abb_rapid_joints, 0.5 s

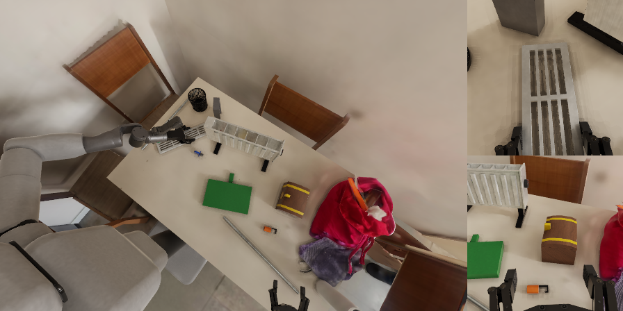R joints -49 18 71 -121 37 22 69, 256 -432 266, 88 38 -29, 41 -91 3, 72. L joints -39 62 70 -96 -68 17 5, 508 225 16, 67 -38 -64, -50 -87 0, 62. Camera 353 -161 871, 22 16 -96, 58 -81 0
T_ROB_R: MoveAbsJ [-49.2,18.1,71.0,-120.9,36.5,21.9,68.5], vmax, fine, tool0;
T_ROB_R: g_MoveTo 72.4;
T_ROB_L: MoveAbsJ [-39.1,62.1,70.0,-96.1,-67.8,17.4,5.2], vmax, fine, tool0;
T_ROB_L: g_MoveTo 62.0;

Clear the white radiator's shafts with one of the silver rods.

T_ROB_L: MoveAbsJ [-39.3,61.9,70.0,-96.2,-67.9,18.1,5.4], vmax, fine, tool0;
T_ROB_L: g_MoveTo 72.4;
